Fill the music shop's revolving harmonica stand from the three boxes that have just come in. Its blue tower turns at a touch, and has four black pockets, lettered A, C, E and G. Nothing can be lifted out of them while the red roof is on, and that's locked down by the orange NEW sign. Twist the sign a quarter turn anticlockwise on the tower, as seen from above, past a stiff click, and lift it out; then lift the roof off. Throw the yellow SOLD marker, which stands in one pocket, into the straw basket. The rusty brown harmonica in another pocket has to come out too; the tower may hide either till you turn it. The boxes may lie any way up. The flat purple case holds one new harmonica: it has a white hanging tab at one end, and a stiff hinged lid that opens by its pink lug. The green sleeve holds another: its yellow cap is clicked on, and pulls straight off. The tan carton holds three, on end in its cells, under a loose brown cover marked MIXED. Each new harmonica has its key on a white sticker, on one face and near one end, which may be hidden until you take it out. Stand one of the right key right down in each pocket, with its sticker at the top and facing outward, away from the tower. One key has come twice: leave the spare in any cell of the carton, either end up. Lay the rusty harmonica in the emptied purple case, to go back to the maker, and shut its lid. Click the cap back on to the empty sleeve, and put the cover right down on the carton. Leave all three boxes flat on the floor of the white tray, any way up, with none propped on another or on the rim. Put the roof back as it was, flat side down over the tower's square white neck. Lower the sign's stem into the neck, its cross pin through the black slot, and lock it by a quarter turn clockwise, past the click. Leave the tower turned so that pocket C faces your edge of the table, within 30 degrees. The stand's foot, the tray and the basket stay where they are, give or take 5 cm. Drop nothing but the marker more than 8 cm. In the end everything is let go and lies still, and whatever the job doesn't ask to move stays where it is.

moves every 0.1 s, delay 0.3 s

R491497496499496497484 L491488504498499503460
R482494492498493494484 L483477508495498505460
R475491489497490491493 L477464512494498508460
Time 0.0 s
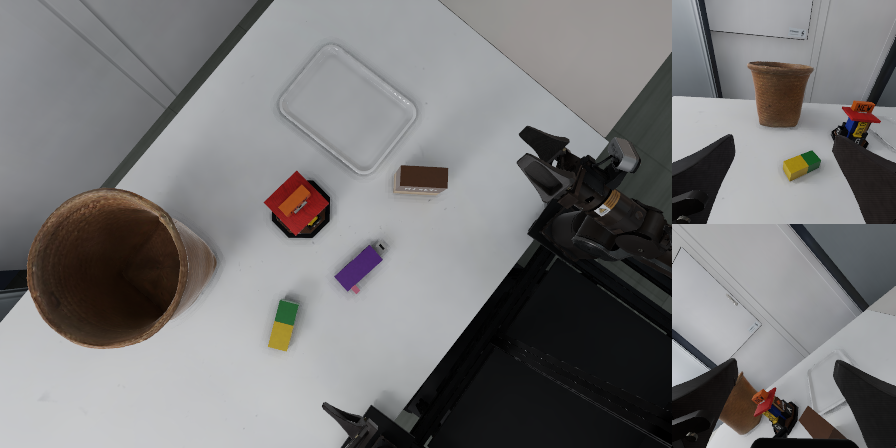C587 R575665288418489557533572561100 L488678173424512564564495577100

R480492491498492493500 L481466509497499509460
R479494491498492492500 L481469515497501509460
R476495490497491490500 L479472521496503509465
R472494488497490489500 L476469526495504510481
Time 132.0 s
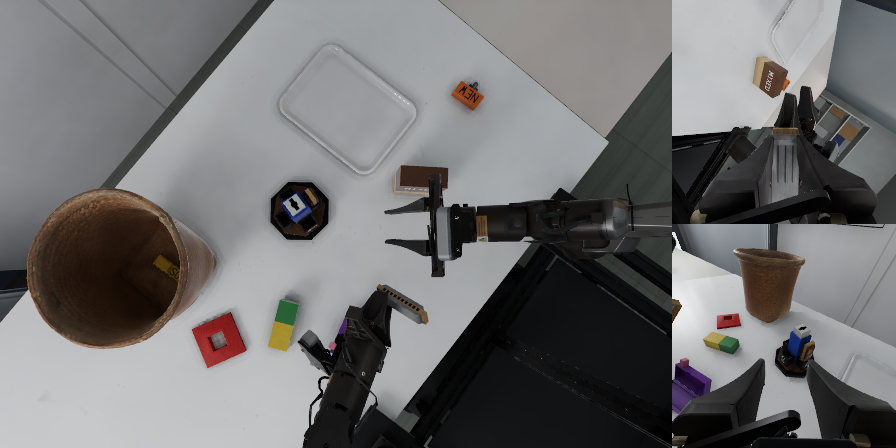C587 R523679255407537498494490599044 L519669226537550578475425561026

R510469479519486518500 L499503501
R512470477518486518500 L499503501
R514472475518486518500 L499503501
R517474474518486519500 L499503501
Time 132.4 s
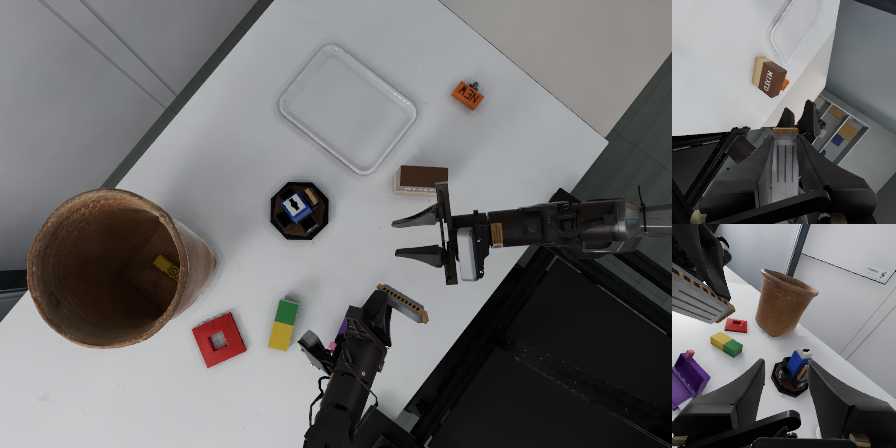C587 R525673249404525490482467593044 L519669227537550578475424560026

R518475473518485519500 L500503501
R513478480512489514500 L500503500
R512480482510491513500 L500502500
R513482484508492512500 L500502500
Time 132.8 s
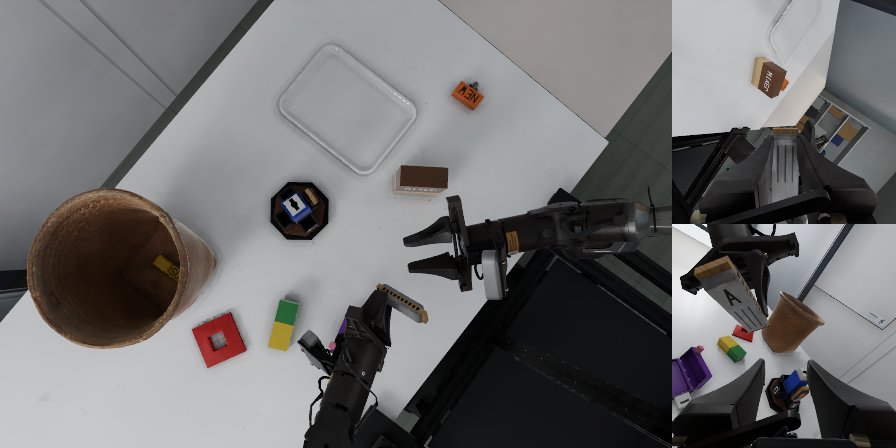C587 R530669242403514479475447581044 L519669227537550578475424560026

R513484484509492513500 L500502500
R512484485507492511500 L500502500
R507484486505493510500 L500502500
R503485487503495509500 L500502500
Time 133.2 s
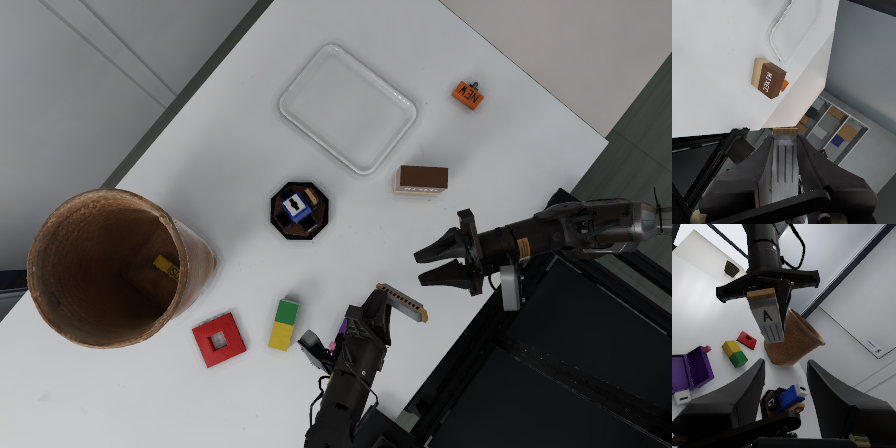C587 R534667237405508470472435571044 L519669227536550579475424560026

R500486488503496508500 L500502499
R499488489503496508500 L501502499
R497490490502497507500
R497489491501497506500
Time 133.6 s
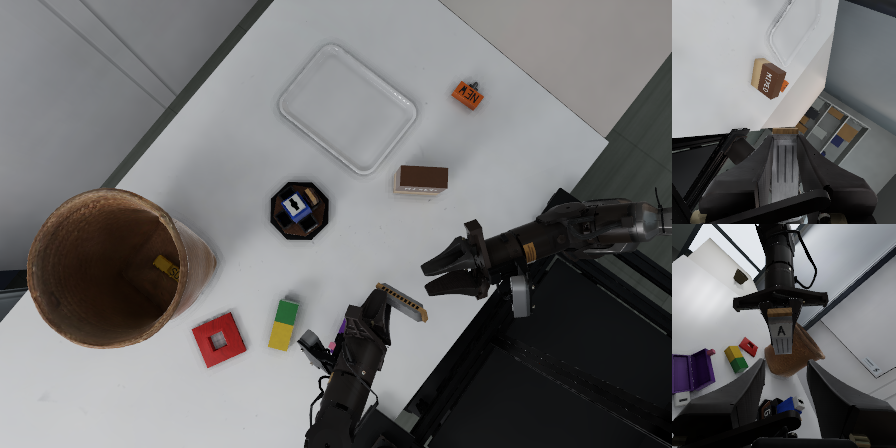C587 R536665233407505464472428564044 L519669227536550579475424560026

R498488494500498506500
R498487497499499505500
R498487498498499505500
R498487498498499505500
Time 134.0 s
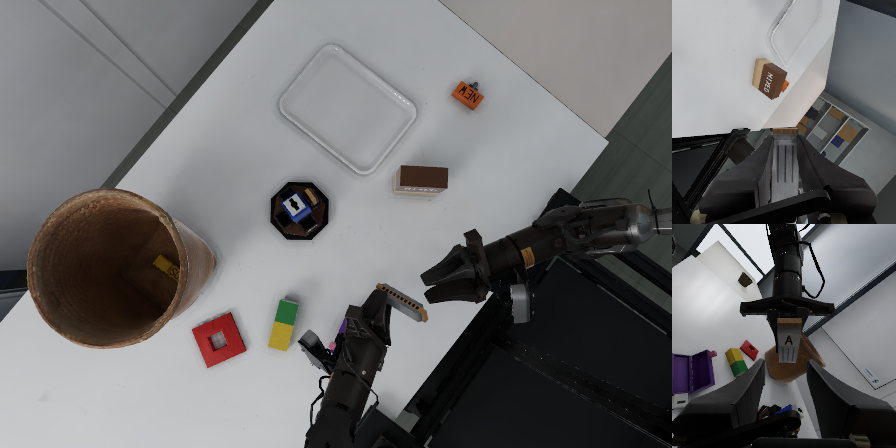C587 R536666230408504461472425560044 L519670227536550578475424560026

R498487498498499505500
R498487499498500505500
R498488499499500504500
R498488499499500504500
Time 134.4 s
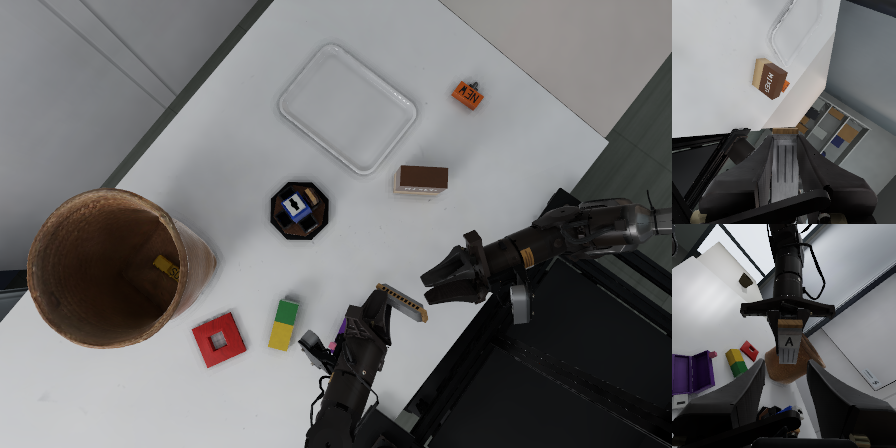C587 R536666229408503461472425559044 L519670227536550578475424560026

R498488499498499504500
R498488499498500504500
R498488499498500504500
R498488499499499504500
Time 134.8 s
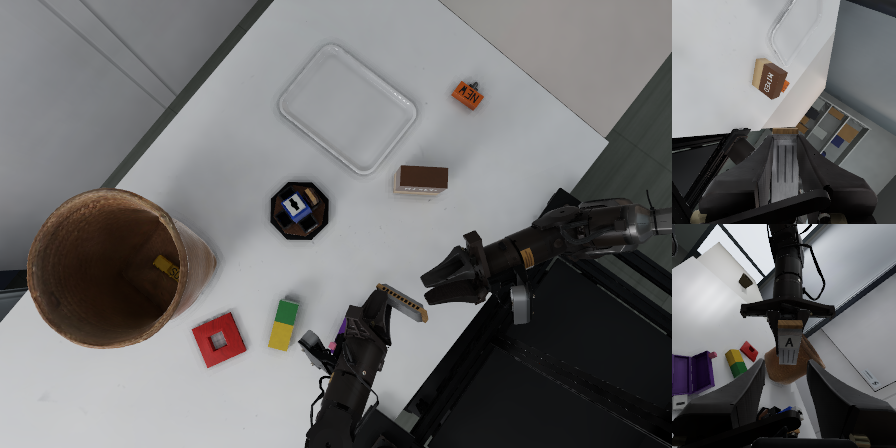C587 R536666229408503460472425559044 L519670227536550578475424560026

R498488500499500504500
R498488499498500504500
R498488499498499504500
R498488500499500504500
R498488499498500504500
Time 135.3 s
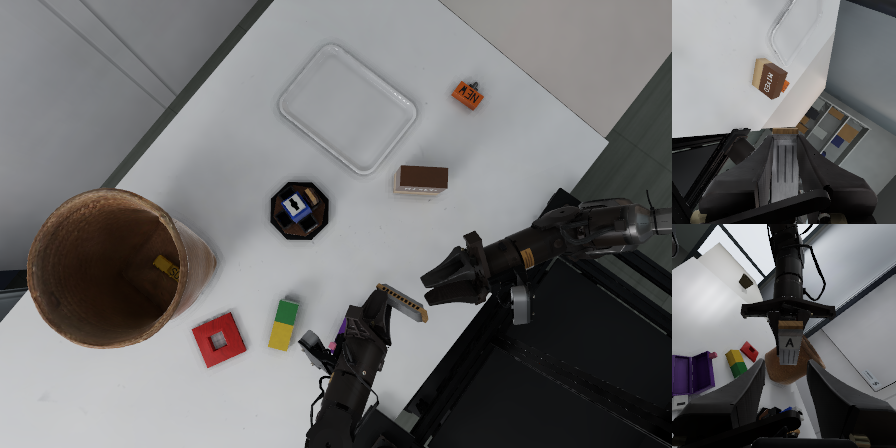C587 R536666229408503460472425559044 L519670227536550578475424560026

R498488499498500504500
R498488500499500504500
R498488500499500504500
R498488500499500504500
R498488500499500504500
R498488500499500504500
R498488500499500504500
R498488499499500504500
R499490499499500504500
R499492500499500503500
R499493500499500503500
R500493500499499503500
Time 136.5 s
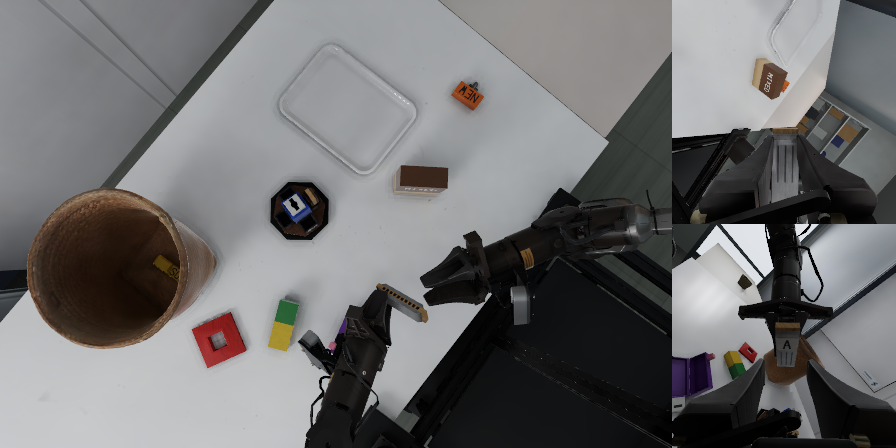C587 R536665229408502460473424559044 L519670227536550578475424560026

R500493499
R500494499
R499495500
R499495500
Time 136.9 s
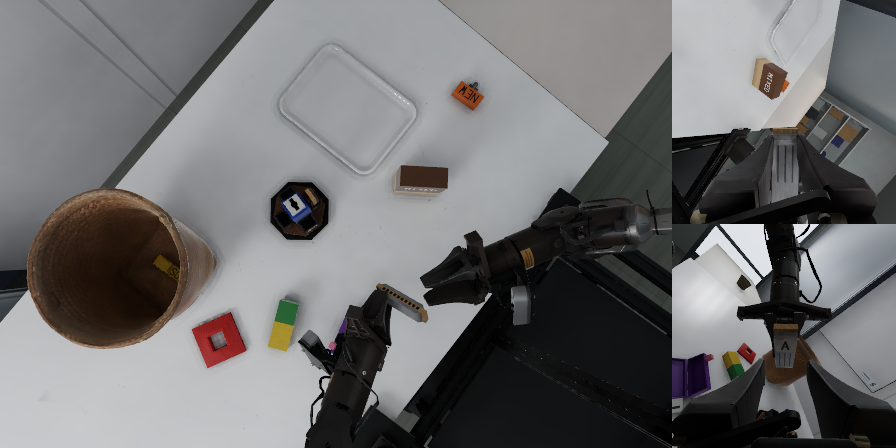C587 R536664229408501460473424559044 L519670227536550578475424560026

R499495500
R499495500
R499495500
R499495500
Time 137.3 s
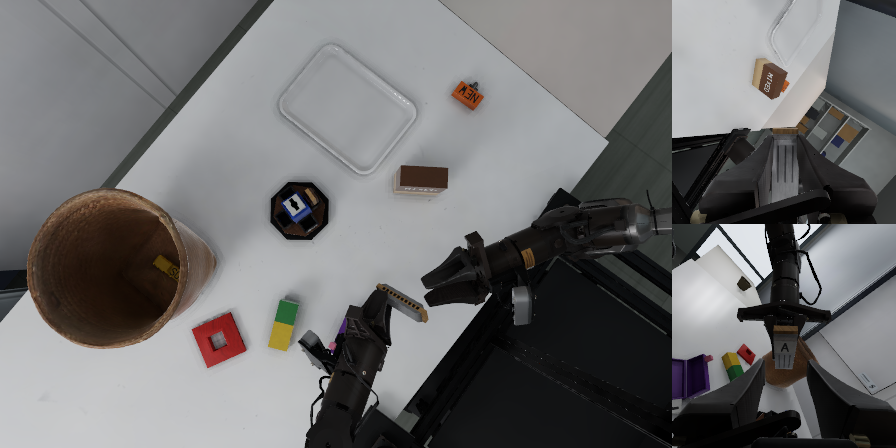C587 R536664229408501460473424559044 L519670227536550578475424560026

R499495500
R499495500
R499496500
R499496500
R499496500
R499497500
R499497500
R500497500
R500497500
R499498500
R499498500
R500497500
R500497500
R500497500
R500498500
R494499496498500500500
R490499492
R490499492
R490498494
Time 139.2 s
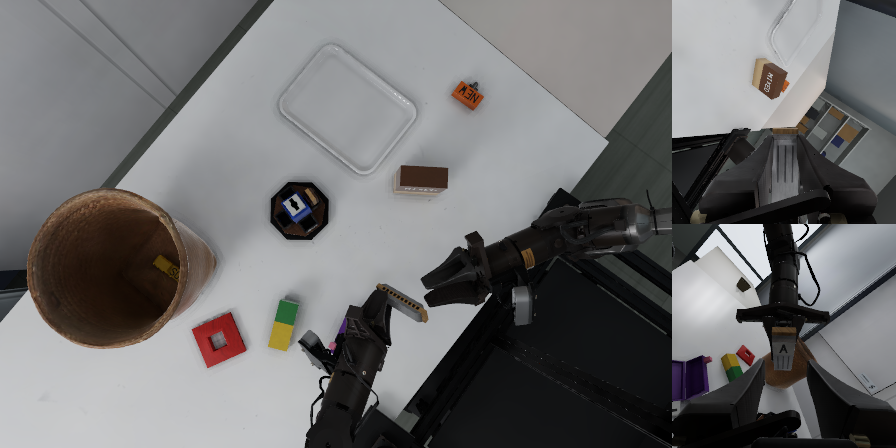C587 R536663229409500460474424559044 L519670227536550578475424560026

R491498495
R491498495
R494498497
R494498497
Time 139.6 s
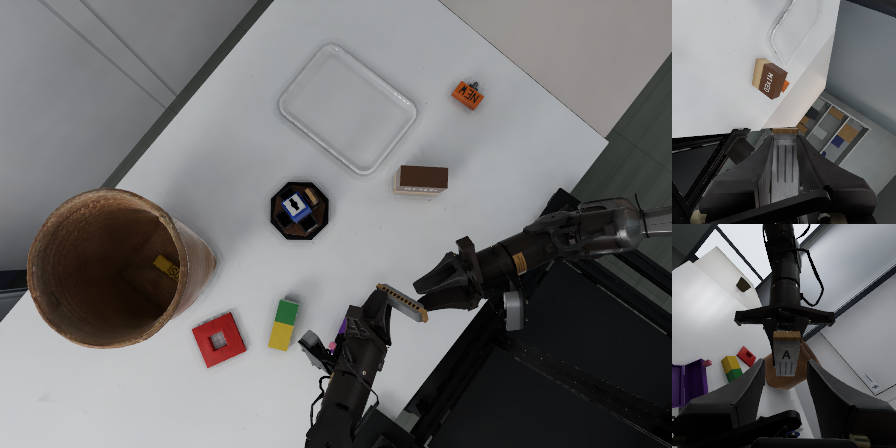C587 R532664227408501460473425560044 L519670227536550578475424560026

R493497496
R492497495
R492497496
R495498498
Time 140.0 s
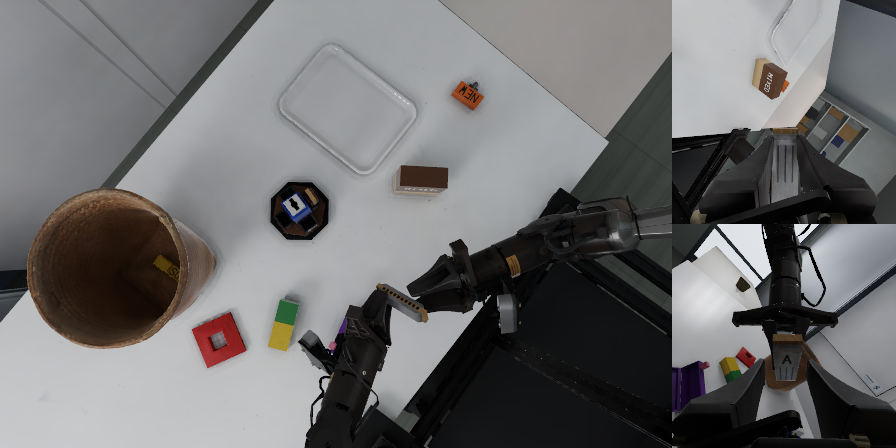C587 R530664226408501460473425560044 L519670227536550578475424560026

R498499499
R499499499
R499498499
hold
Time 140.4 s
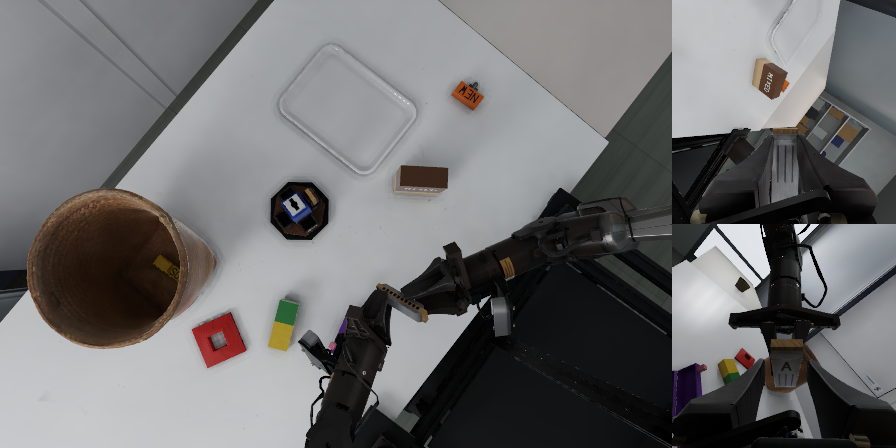C587 R528664225408500460473425560044 L519670227536550578475424560026

R499498499
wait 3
R500499499499500501460
R500500499500500501460
R501500500500500500472
R501500500500500500475
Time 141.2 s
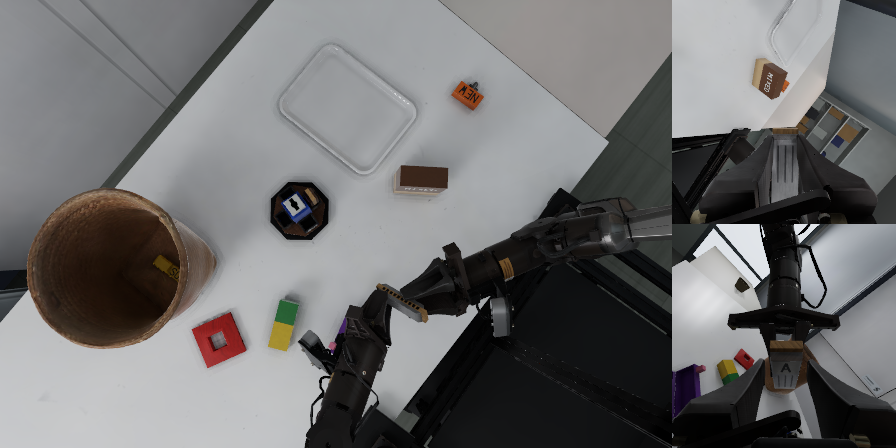C587 R528663225408500460474425561036 L519670227536550578475424560026

R501500500499500500475
R500500500499500500475
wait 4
L500500500499500499514
L500500500499500499509
L500500500500500499505
hold
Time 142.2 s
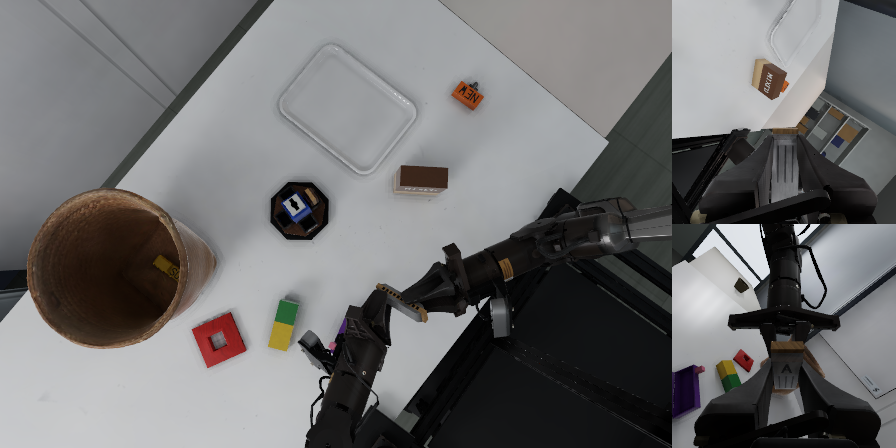C587 R528663224408499460474425560026 L519670227536550579475424560027

hold
hold
hold
hold
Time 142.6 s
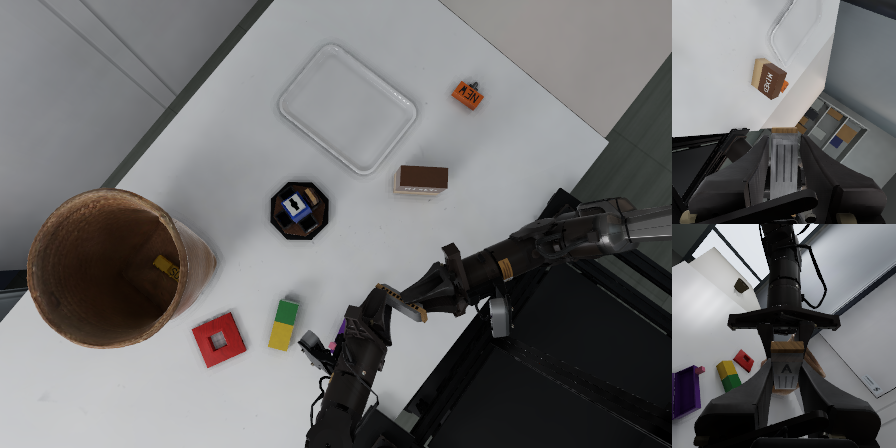C587 R528663224408499460474425561026 L519669227536550579474424560034

hold
L497497494
L495494489
L494492487
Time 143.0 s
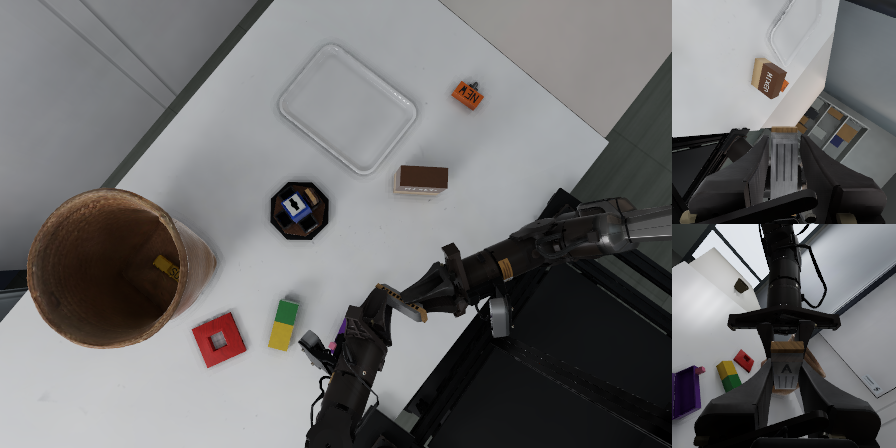C587 R528663224408499460474425561026 L519669227536550579474424560034

L496494490
L496495491
L496495492
L495494492
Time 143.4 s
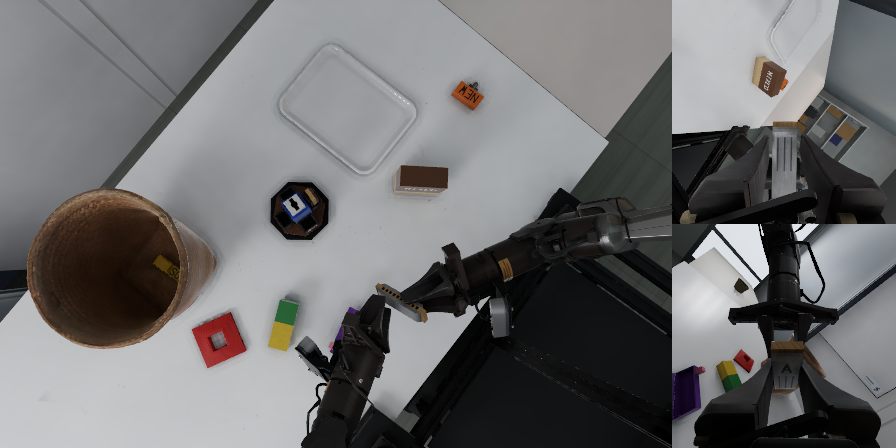C587 R528663224408499460474425561026 L518668224537549579474424560034

L496494492
L495493492499500502500
L495493492
L496494495
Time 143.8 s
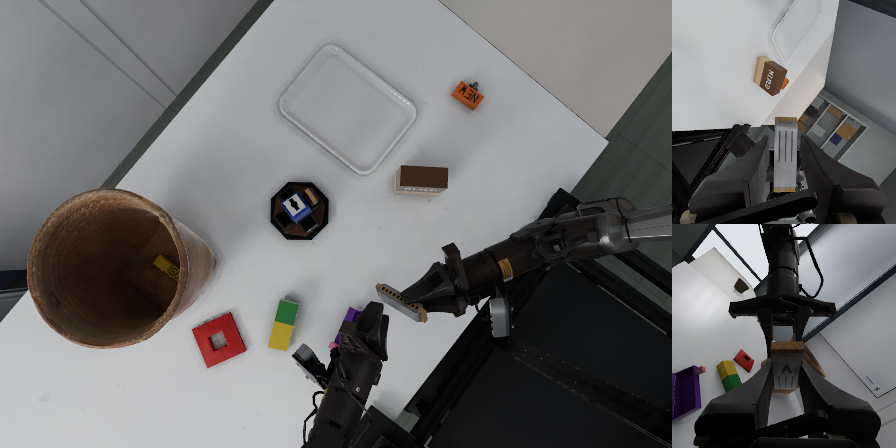C587 R528663224408499460474425561026 L517667222537549578474425560034

L498496497
L498497499
L498497499
L498497499
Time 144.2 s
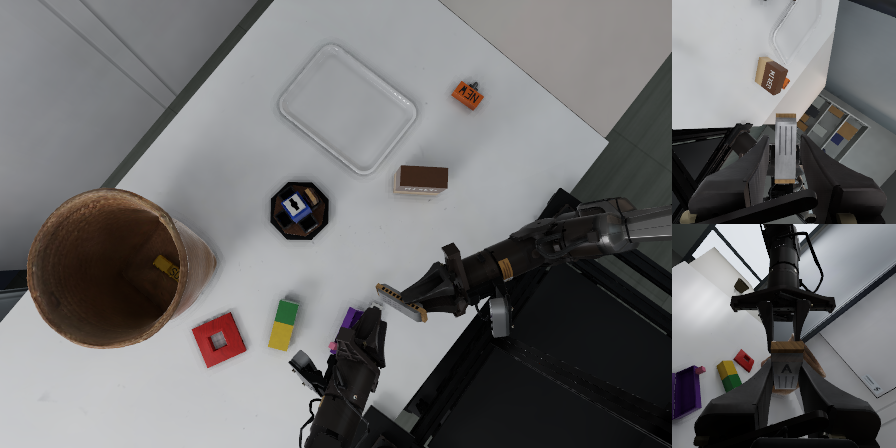C587 R528664224408499460474425561026 L516666220538550578475425561034

L498497499
L498497499
L498497499
L498498500
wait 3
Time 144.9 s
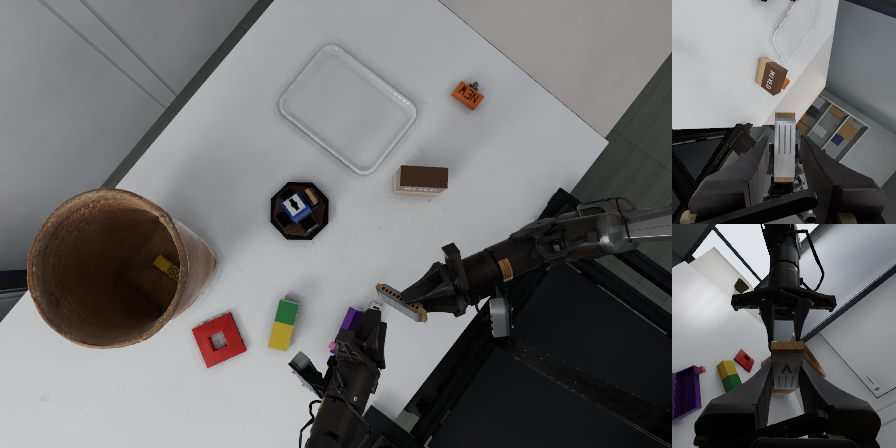C587 R528664224408499460474425561026 L516665219537550578475425561034

R499494511500504500490 L492506512501498504467
R497489521500507500490 L484512523502497509467
R495486529500509500490 L477518533502495513483
R494490525500508499490 L481515527502496510500
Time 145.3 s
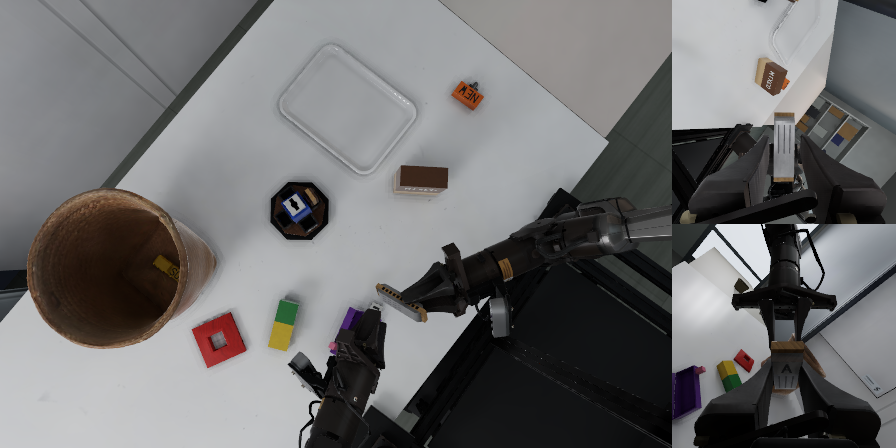C587 R528663224408499460474425561026 L516665220537551578475425561026

R493487526501508500490 L482517527502496511500
R492484529501508500490 L482520530501496513500
R492481532501509500490 L481522533501496515500
R492479535500510500490 L479525534500495517500
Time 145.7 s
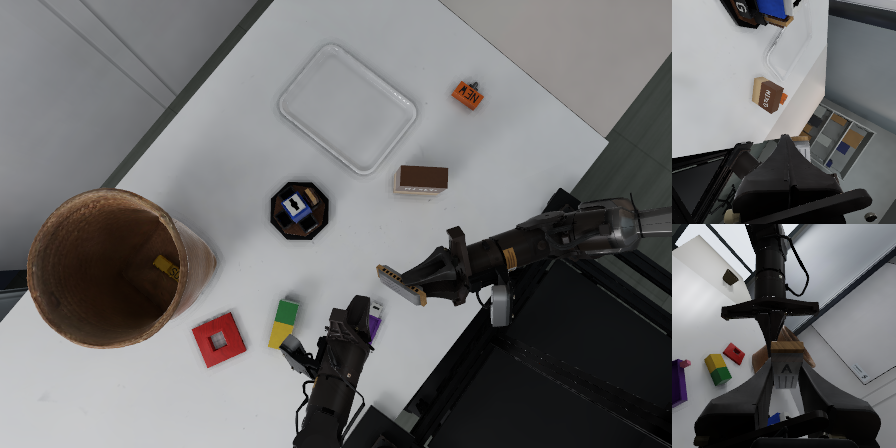C587 R527660232405499468479426564026 L510670227528553580482421559000

R491479537501512500490 L480527533499496519500
R492482533501510500490 L484524527499496517500
R495488521501506500490 L485526526498496518500
R497493510500503500490 L485530528497497520500
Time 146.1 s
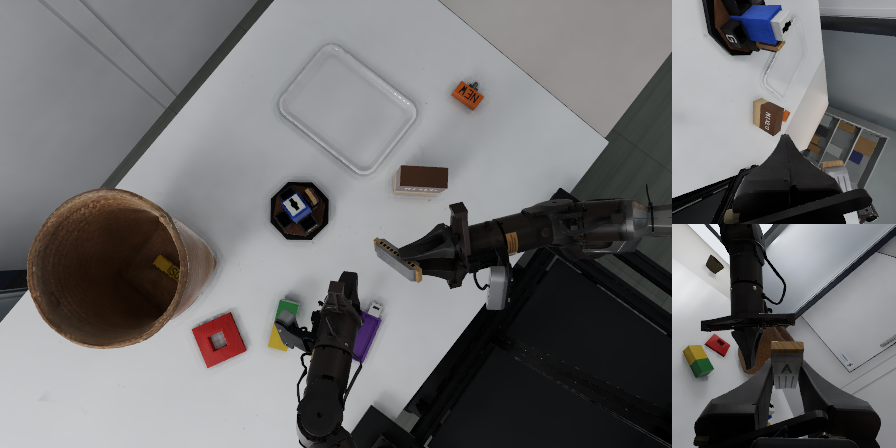C587 R525655242403499477486426565026 L505677237517557580493419559000

R498496504 L488523521497497516500
R498496503 L489525520496498518500
R498496503 L489527521496498520500
R498496503 L490531521494498524500
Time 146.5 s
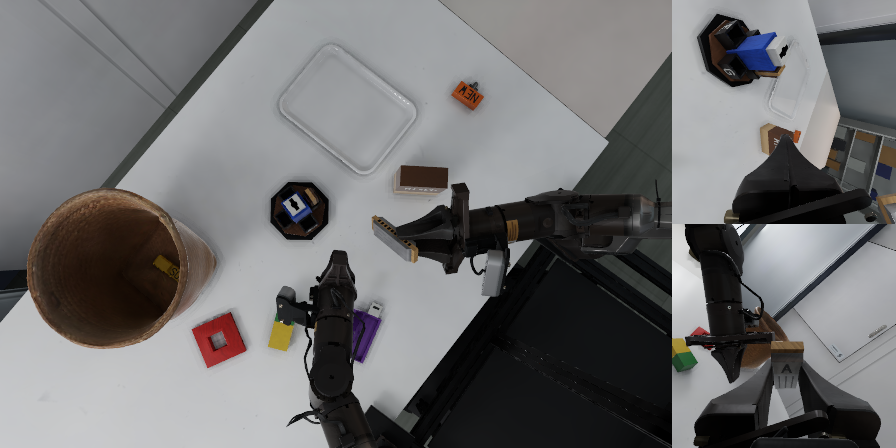C587 R523652248401499484490426566026 L501685245504561579508421561000

R498496503 L490533519493498525500
R498496503 L492531516493498525500
R498496503 L493529514493499525500
R498496503 L495526512493500525500
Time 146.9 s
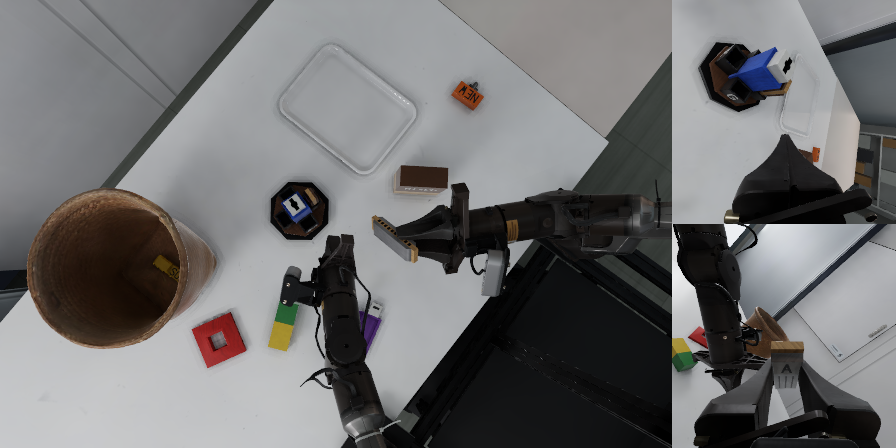C587 R523652248401499484489426566026 L499694252489564576524427565000

R499497503 L497524511493500525500
R499498503 L498521508492500526500
R500499502 L499520506492500526500
L500518503492500525500
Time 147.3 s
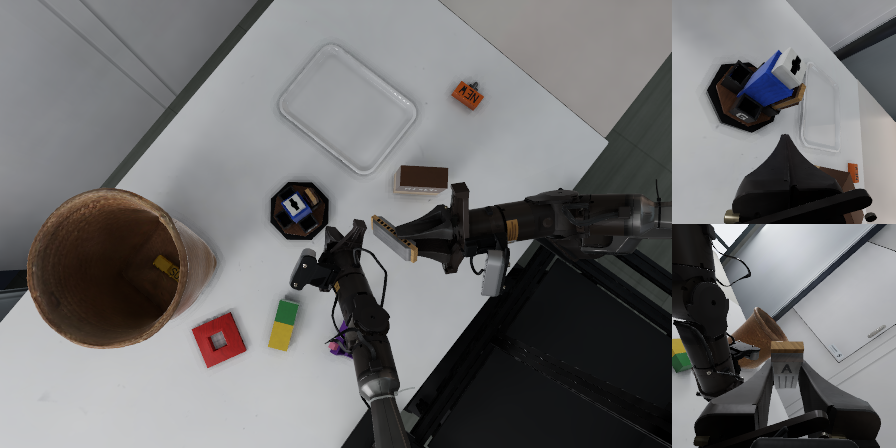C587 R523651248401499484490426566026 L498703256473565571541442570000

L501517502492500525500
L503514500491500525500
L503512499491500526500
L505510497491501526500
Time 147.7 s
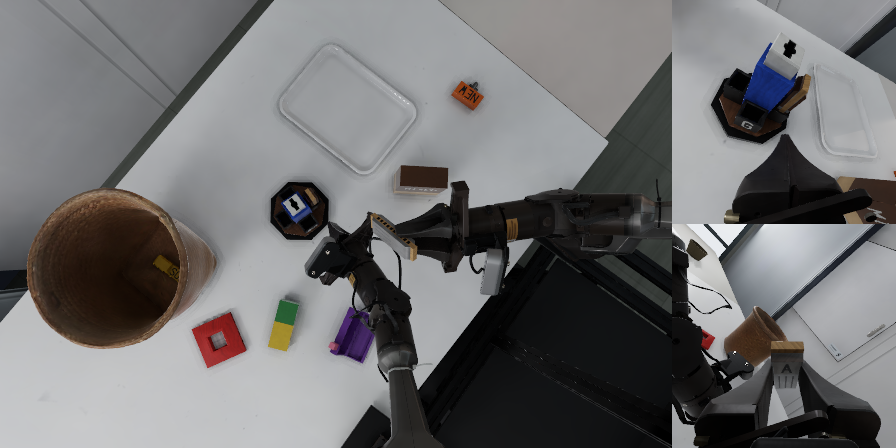C587 R523651249401499484490425566026 L498710258457562566556461573000

L506509496492501526500
L499511500493501522500
L492512504495500517500
L491509504497500511500
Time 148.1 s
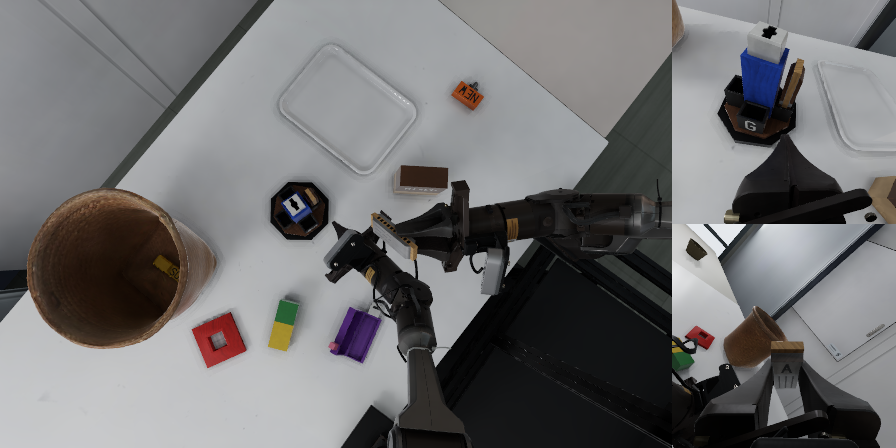C587 R523651249401499485490425566026 L501714259443555561565484574000

L490507505499500507500
L490505505500500505500
L488504505500499504500
L489504504500499503500
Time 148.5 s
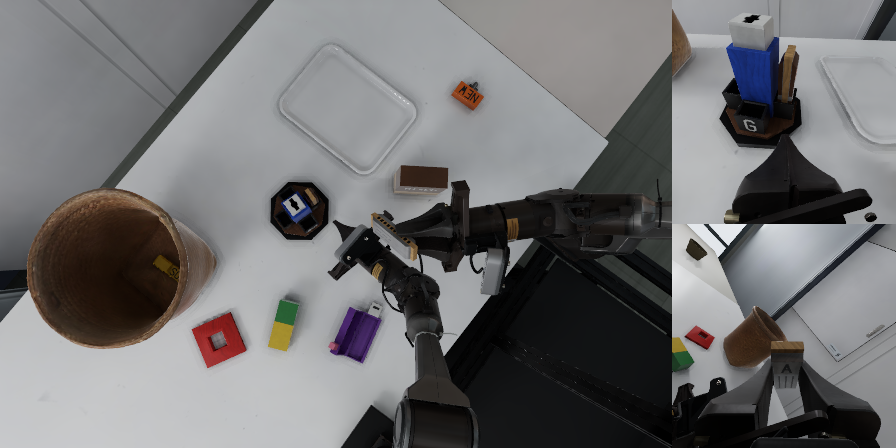C587 R523651249401499485490425566026 L500718260436549559567498574000

L490504503500499503500
L491505503
L491505503
L493504502
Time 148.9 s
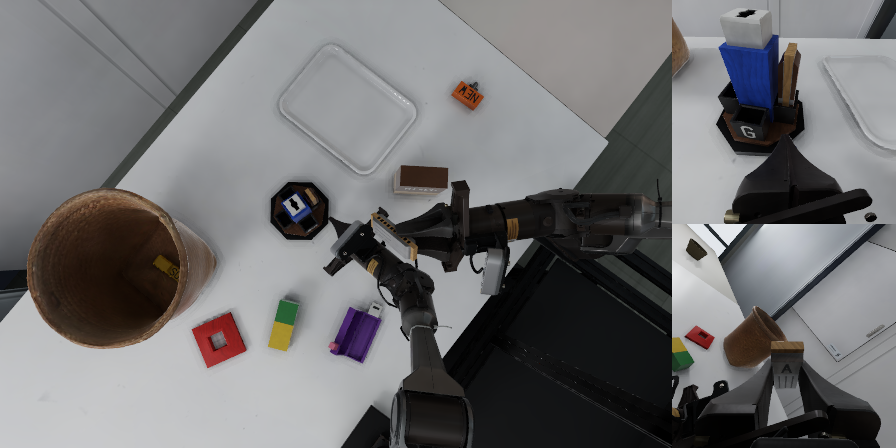C587 R523651249401499485490425566026 L498720261435548559568500574000

L495503501
L497502500
L498502500
hold
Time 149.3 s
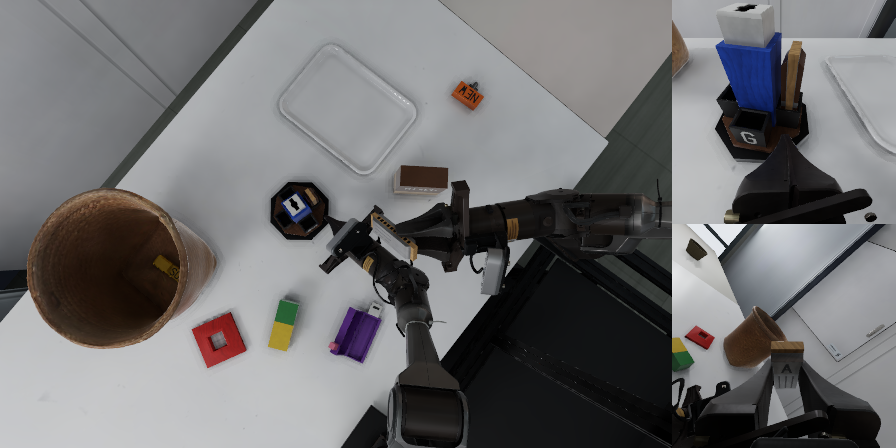C587 R523651249401499485490425566026 L496721262435548559567501574000

L498501500
L498501499
L498501499
L498501499
L498502499
L498502499
L499501499
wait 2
L494501495
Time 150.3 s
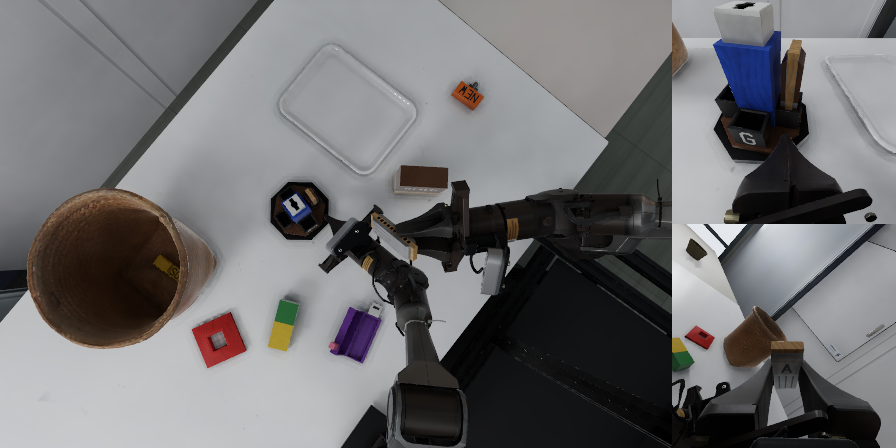C587 R523651249401499485490425566026 L495722263435548559568501574000

L490501492
L488501488
L487500486
L488498488
L487497489
L486497490
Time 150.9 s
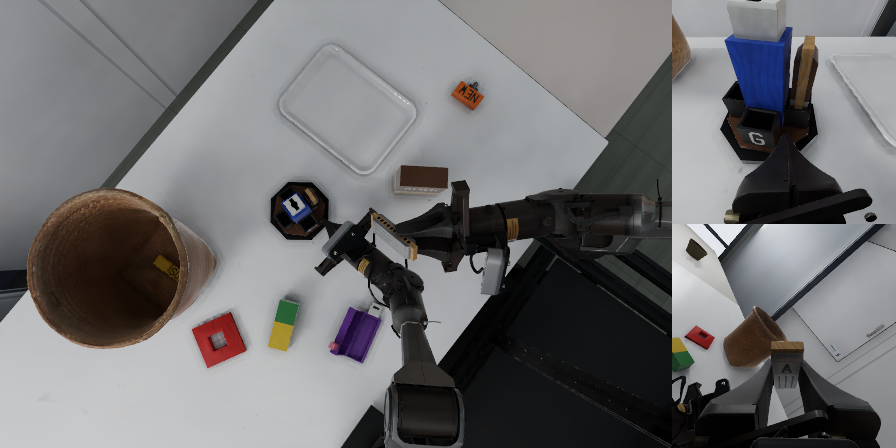C587 R523651249401499485490425566026 L493723261435548559567501574000

L484498490501498501500
L484498492
L483498493
L483497494
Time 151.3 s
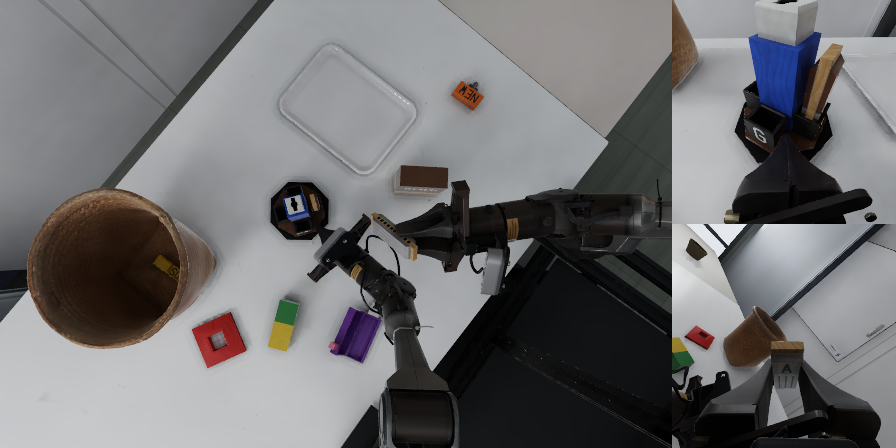C587 R523651249401499485490425566026 L489722258435547559568501574000

L483497495
L484497496
L484497496
L489498497
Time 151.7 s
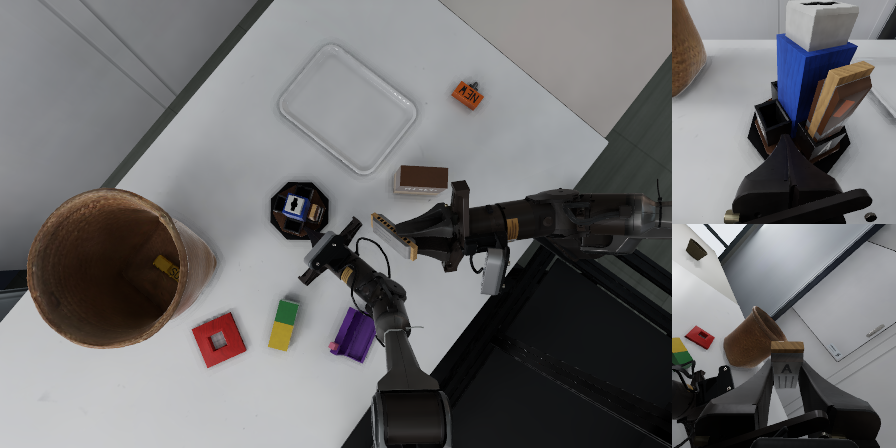C587 R523651249401499485490425566026 L484723256434547558567501575000

L494498497
L503494491
L508491486
L508490485
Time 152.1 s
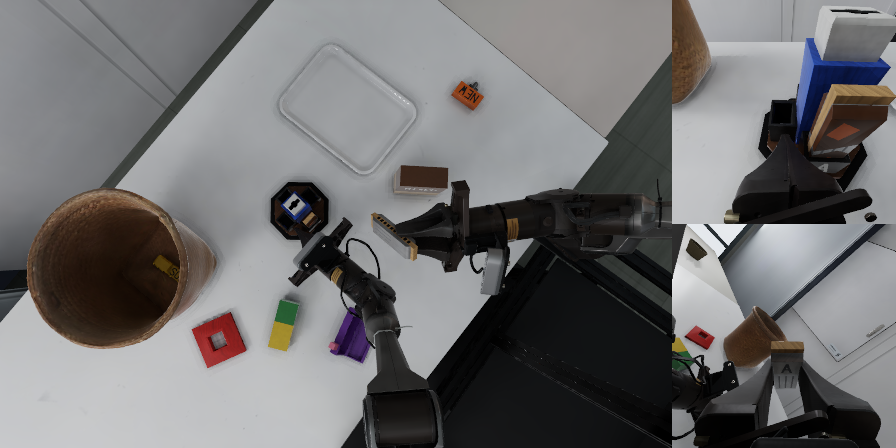C587 R523651249401499485490425566026 L480722256433547558566501575000

L511485481
L513480477
L510484482
L505490489
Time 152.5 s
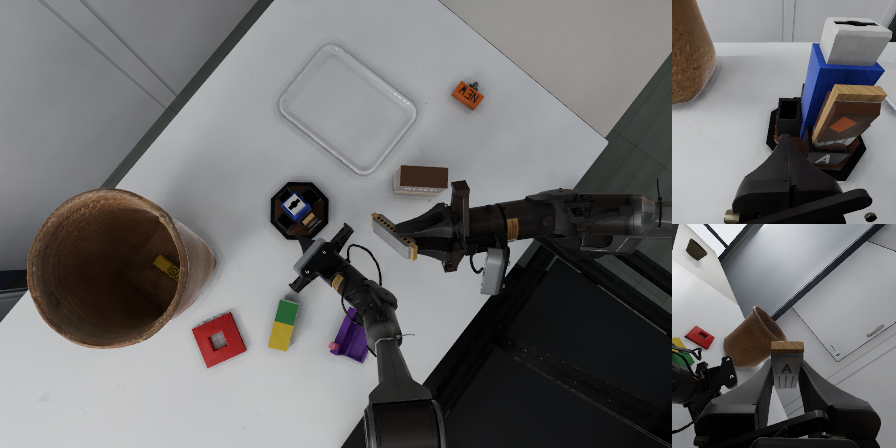C587 R523651249401499485490425566026 L481720252434547558567501575000

L501495494
L501497496
L501497497
L501497497
